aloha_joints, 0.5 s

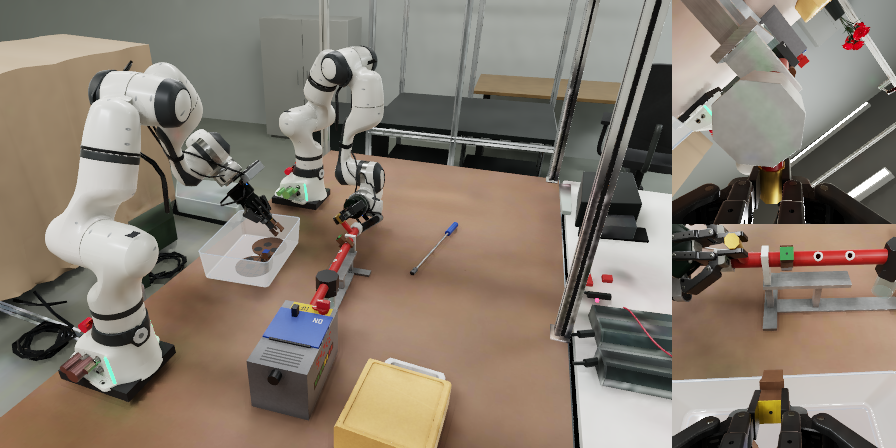R joints 88 23 11 -116 -56 118 131, 75 49 152, 69 5 -72, 7 -100 0, 22. L joints -25 29 1 -149 -111 84 39, 291 120 173, -5 -99 13, 76 5 64, 21. Camera 767 -1175 890, -31 83 -47, 94 35 0
[-0.440, 0.509, 0.017, -2.595, -1.935, 1.459, 0.673, 0.24, 1.527, 0.394, 0.189, -2.022, -0.981, 2.066, 2.278, 0.25]

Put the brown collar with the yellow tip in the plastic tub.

[-0.440, 0.509, 0.017, -2.595, -1.935, 1.459, 0.673, 0.00, 1.558, 0.425, 0.202, -2.003, -0.971, 2.039, 2.315, 0.00]
